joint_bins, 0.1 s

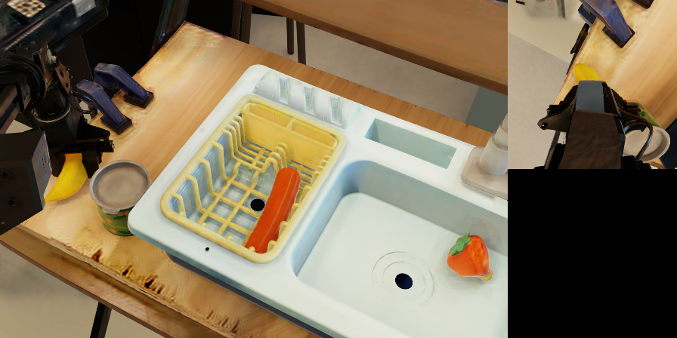R joints 39 27 -1 -5 61 10, 310 232 21, 4 -3 -100, 50 -86 4, 28. Camera 33 -166 597, 52 30 -80, 50 -87 0

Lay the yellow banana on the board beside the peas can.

128 128 128 128 128 128 0
